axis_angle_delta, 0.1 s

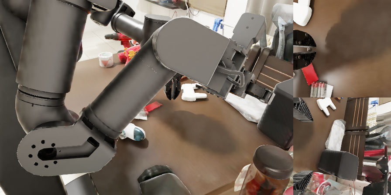R 374 -329 273, 78 23 -58, 26 -96 -3, 105. L 374 -15 71, -1 0 -100, -97 25 1, 10. Camera -109 -639 598, 41 71 -56, 86 -50 -1

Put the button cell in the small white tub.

left position: -0.2 2.0 4.5; rotation: -0.43 -0.42 0.80 2.8; gripper: 0.0
